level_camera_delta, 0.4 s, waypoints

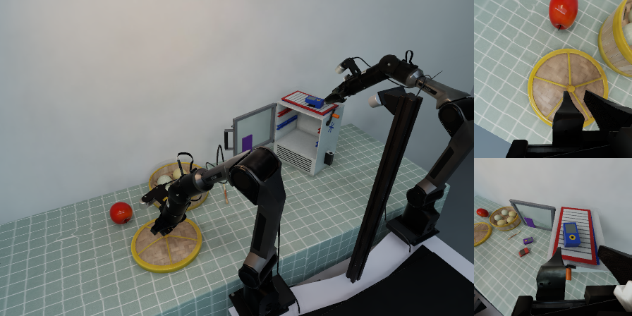R 340 509 1108, -63 64 43, 55 -1 83, 69. L -213 756 708, -35 91 25, 58 0 82, 34. Camera 841, 0 58 82, 100 0 0

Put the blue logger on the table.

R495506501499499500501 L500500500500500500501
